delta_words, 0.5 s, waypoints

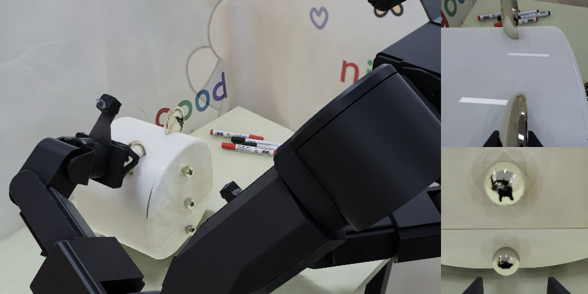R -26 754 802, -81 35 47, 50 -1 87, 40. L -158 574 787, 46 50 74, 85 -1 -52, 17. Camera 814, 0 57 82, 100 0 0

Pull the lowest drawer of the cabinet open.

R left 11 down 12 away 3 tipaway 0 open 1 L tipaway 0 close 10
